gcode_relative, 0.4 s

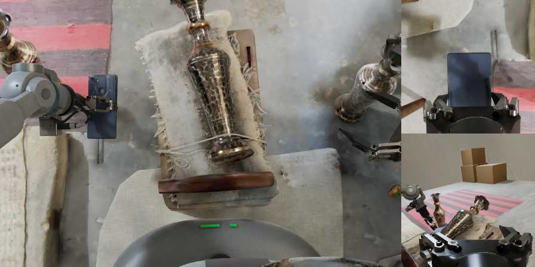R 391 -228 489, 56 80 -22, 80 -59 -12, 97. L 486 314 188, 24 -27 -93, 4 96 -27, 80. Camera 114 48 1273, 28 1 -96, 3 -100 0

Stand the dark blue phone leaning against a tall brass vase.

T1 G91 G1 X19.8 Y59.1 Z49.7 A7.6 B-4.2 C11.1 S96.6
T2 G91 G1 X29.5 Y-21.2 Z72.1 A-6.1 B-10.2 C-10.3 S64.1
